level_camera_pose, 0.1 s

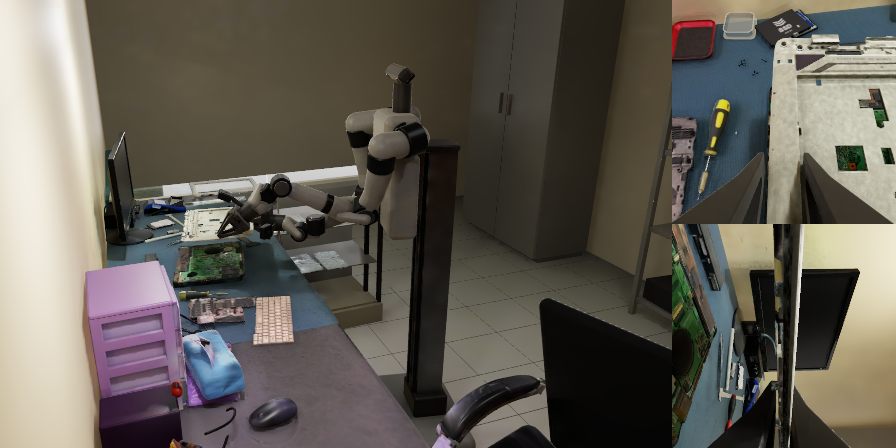R -308 680 1889, -99 -1 10, 1 -100 0, 7. L -362 667 1742, -79 60 -14, -17 -1 98, 24. Base. Camera 836, 0 34 94, 100 0 0
R423670722401499510501400500007 L409667686421560486483499598024 B500500500

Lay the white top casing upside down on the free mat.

R423671722401499510500400499000 L410667686422561487483499599040
